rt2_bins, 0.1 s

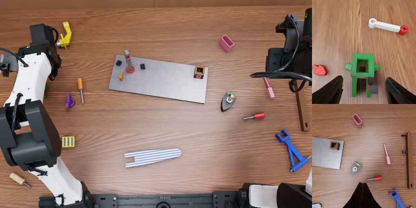R 333 -275 319, 47 -1 -88, -4 -100 -1, 0. L 397 443 123, 6 70 -71, 100 -4 4, 51. Camera 27 32 912, 33 -1 -95, -2 -100 0

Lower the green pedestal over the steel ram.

0 128 128 128 128 128 128 255 128 131 125 127 128 128 112
